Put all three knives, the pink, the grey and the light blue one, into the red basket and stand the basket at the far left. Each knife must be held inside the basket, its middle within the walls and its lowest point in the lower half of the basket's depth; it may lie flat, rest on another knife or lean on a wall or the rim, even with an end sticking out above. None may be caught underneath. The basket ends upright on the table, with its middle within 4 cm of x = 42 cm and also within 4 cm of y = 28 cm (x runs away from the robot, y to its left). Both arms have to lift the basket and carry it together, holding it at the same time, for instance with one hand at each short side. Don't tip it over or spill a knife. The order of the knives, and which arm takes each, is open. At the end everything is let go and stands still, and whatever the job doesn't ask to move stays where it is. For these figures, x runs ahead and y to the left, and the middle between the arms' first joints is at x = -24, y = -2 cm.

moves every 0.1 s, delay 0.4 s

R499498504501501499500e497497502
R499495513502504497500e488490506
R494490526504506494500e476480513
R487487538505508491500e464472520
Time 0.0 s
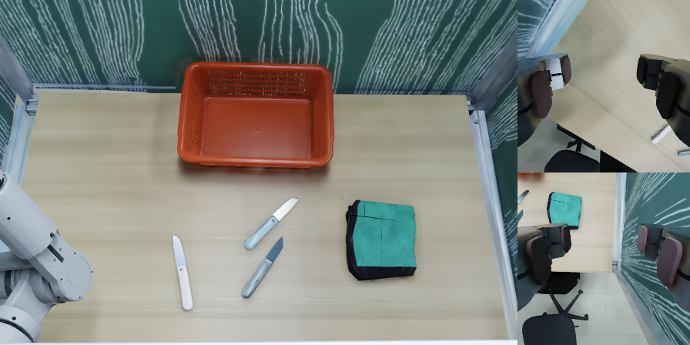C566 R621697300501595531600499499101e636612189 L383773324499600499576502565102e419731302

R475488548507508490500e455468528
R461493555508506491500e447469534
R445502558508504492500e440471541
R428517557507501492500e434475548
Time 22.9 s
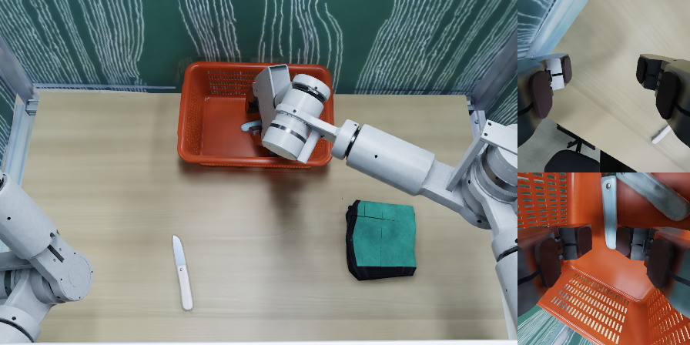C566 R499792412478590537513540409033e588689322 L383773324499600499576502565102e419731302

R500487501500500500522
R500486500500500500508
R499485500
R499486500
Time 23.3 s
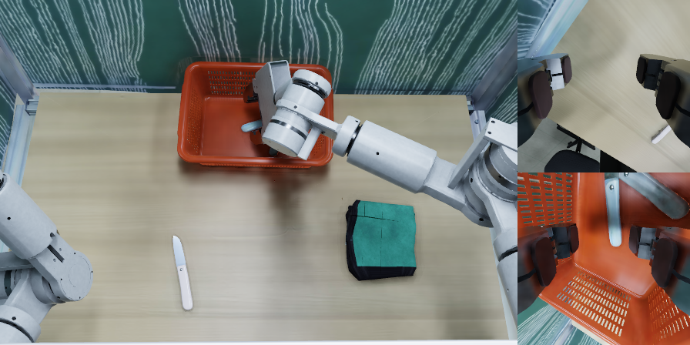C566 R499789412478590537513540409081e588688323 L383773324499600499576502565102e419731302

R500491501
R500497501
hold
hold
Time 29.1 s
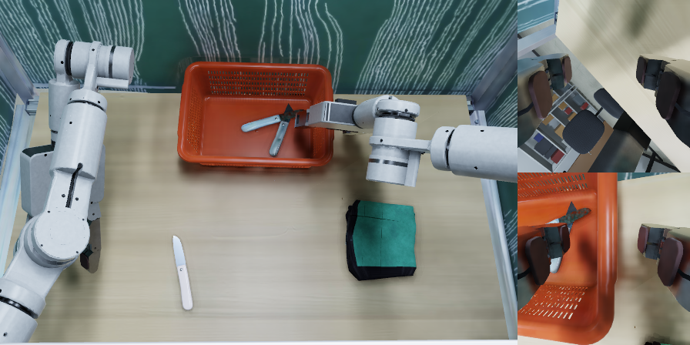C566 R540785405486589543598519493101e611644314 L403779314484568428569560542102e423704312

L522497505503515502500e503484501
L527498504504516500500e502482502
L524496505505515501500e503483501
L526496505506515500500e505486499
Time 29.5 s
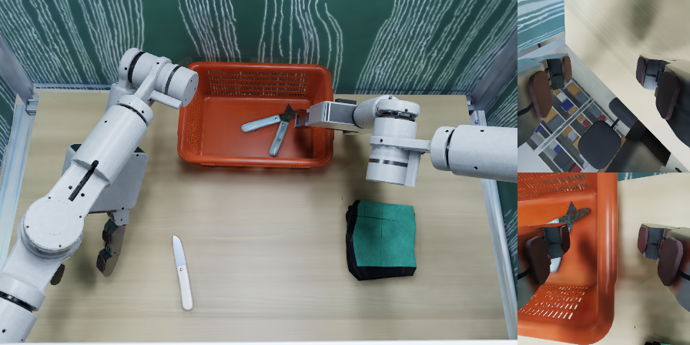C566 R540785405486589543598519493101e611644314 L410778315467564431571565527102e424698313

L527496504507515499500e501486501
L527495503507514497500e498486502
L528494503508513497500e499487501
L527494502508512497500e501488500
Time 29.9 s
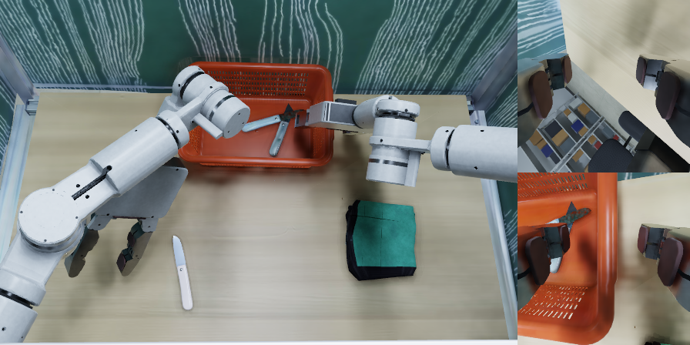C566 R540785405486589543598519493101e611644314 L420777317452567444574565515102e425691314

L527494501508512496500e500489500
L525494500508511496500e499490501
L524494499508510495500e500490500
L522494498507509495500e500491500
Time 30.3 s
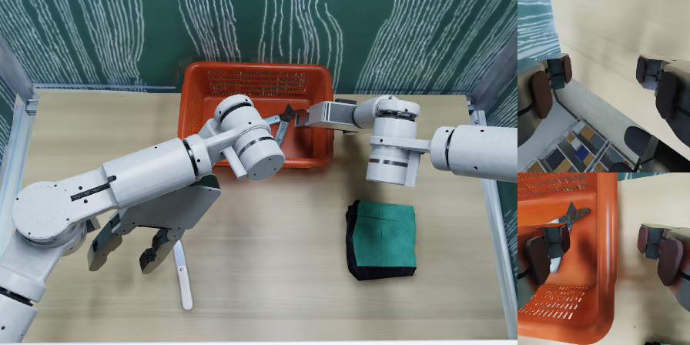C566 R540785405486589543598519493101e611644314 L433775319443575465578562506102e426685314

L520494498505508496500e502493499
L517494498505506497500e503494499
L514495498505505497500e501495499
L511497498503505497500e500496500
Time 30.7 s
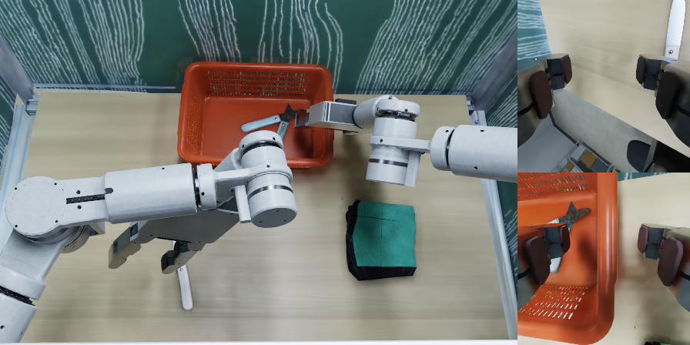C566 R540785405486589543598519493101e611644314 L443773319444581483583556500102e426681314

L509497498502504498500e500497500
L505498499e501498500
Le500499500
hold
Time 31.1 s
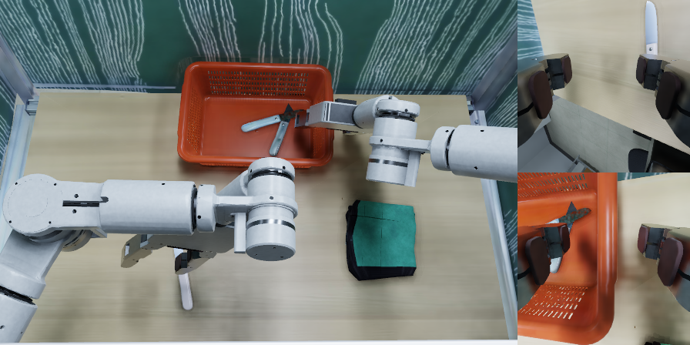C566 R540785405486589543598519493101e611644314 L450771318447585494585552497102e426678314

hold
hold
hold
L500504499500500499500e495506502
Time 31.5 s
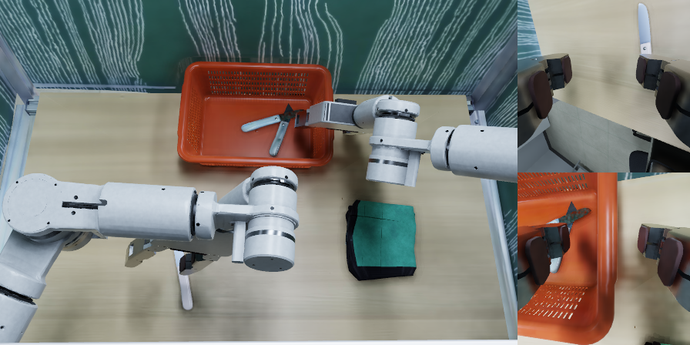C566 R540785405486589543598519493101e611644314 L452770318448586497586551496102e427678314

L503514495500502495500e487522505
L507526490499503491500e477543508
L512534486499501486500e471560505
L517537484500498481500e464574499
L518533485501493479500e463577489
L516526487501488479500e464575480
L510520491501486480500e467567475
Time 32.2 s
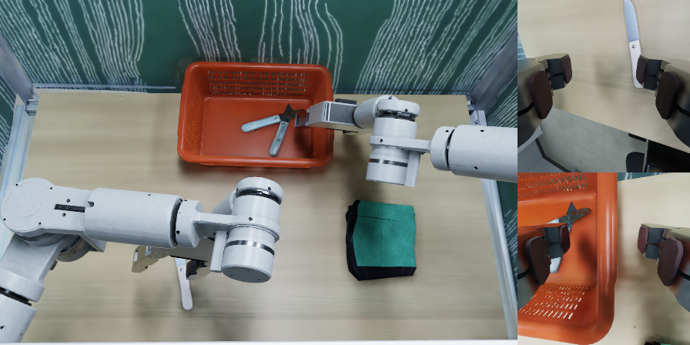C566 R540785405486589543598519493101e611644314 L455778316458591499591542494102e420690315

L504513495501487485500e473551476
L500507497501491491500e484530483
L499503498500496497500e493512493
L499501499
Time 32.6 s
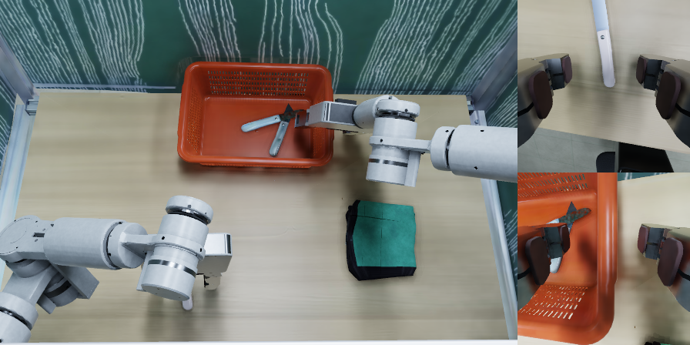C566 R540785405486589543598519493101e611644314 L463789312487599499599513507102e406720311

hold
hold
hold
L499505499e496504498
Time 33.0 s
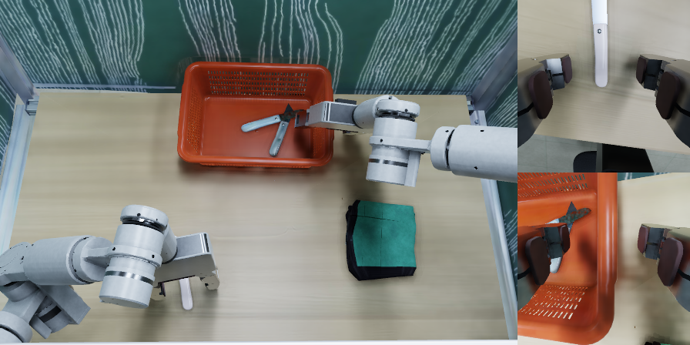C566 R540785405486589543598519493101e611644314 L463792311499600500598501518102e399732305

L497513498e492509494
L495515497500499500500e491510494
L497508498e494506496
L499502500
hold
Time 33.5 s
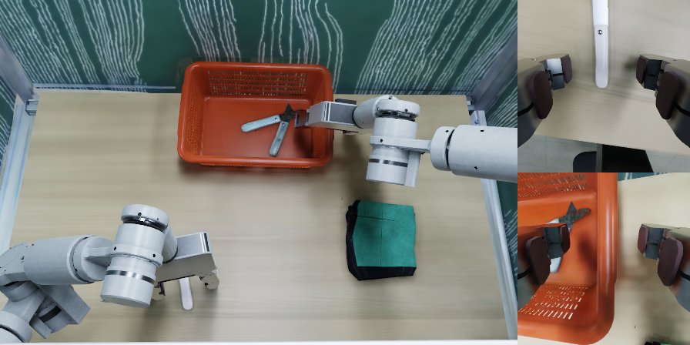C566 R540785405486589543598519493101e611644314 L463793311498600500598502518102e399733304

hold
hold
L500502499500500500464
L501504500500500500464
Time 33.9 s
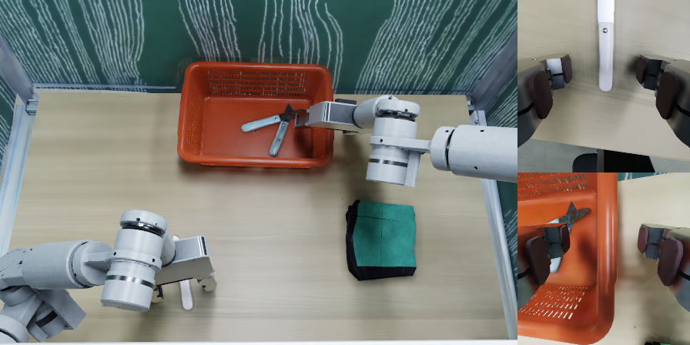C566 R540785405486589543598519493101e611644314 L461796310498600500598502519102e397735303

L501504500
L500503500500500500509
L500503500
L500503500
L500502500500500500493
L500502500500500500493
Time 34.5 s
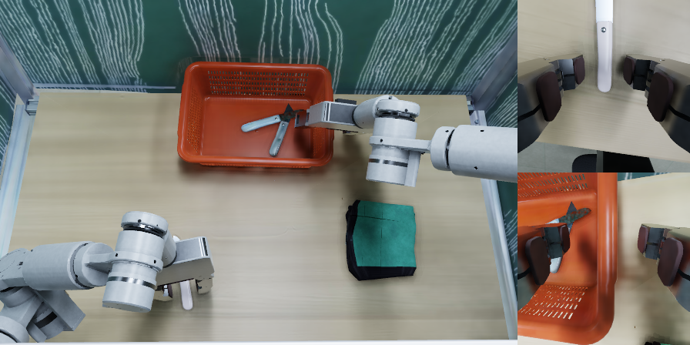C566 R540785405486589543598519493101e611644314 L462797310499600500598501519066e397735303

L500502500500500500509
L499502500500500500492
L499503500
L500503500500500500511
